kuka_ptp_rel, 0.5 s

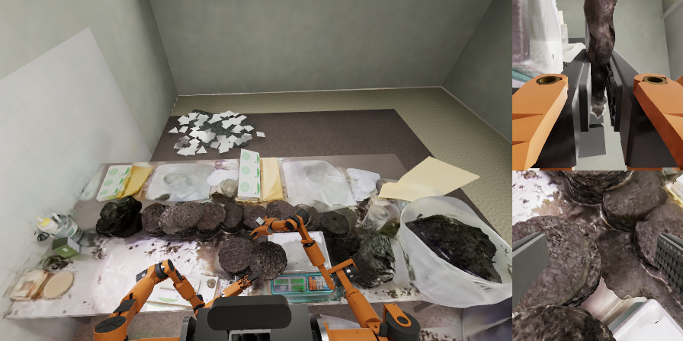R joints 144 -91 -117 -84 37 92 -11, 544 3 369, 42 49 -77, 76 -64 0, 71. L joints -131 -82 -113 -64 83 91 114, 347 -16 257, 47 -87 13, -7 11 99, 9. Camera -60 -20 1447, 69 0 -73, -3 -100 -3

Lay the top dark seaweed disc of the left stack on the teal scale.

R: GRIP(72.6)
L: PTP_REL {A1 4.42, A2 -4.63, A3 -3.75, A4 4.46, A5 -3.42, A6 -3.32, A7 2.85}
L: GRIP(6.8)
